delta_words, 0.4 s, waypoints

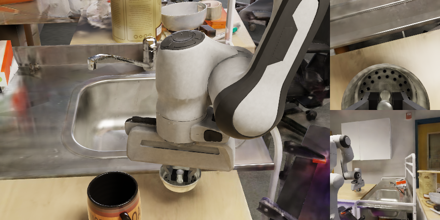R 29 537 597, 1 100 0, 98 0 -18, 14. Camera 751, 0 54 84, 100 0 0

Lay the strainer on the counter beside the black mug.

R left 2 down 30 near 2 tipaway 0 close 14
